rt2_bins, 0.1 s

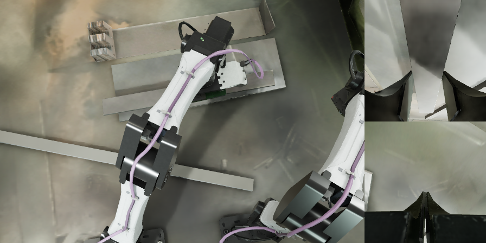R 231 -395 146, 16 -37 -91, -91 -41 1, 0. L 360 -44 68, 4 -2 -100, -100 -3 -3, 43. Camera 18 25 1027, 27 -4 -96, -15 -99 0

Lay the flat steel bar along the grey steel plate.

0 128 128 128 128 128 128 252 132 124 122 128 128 128 255
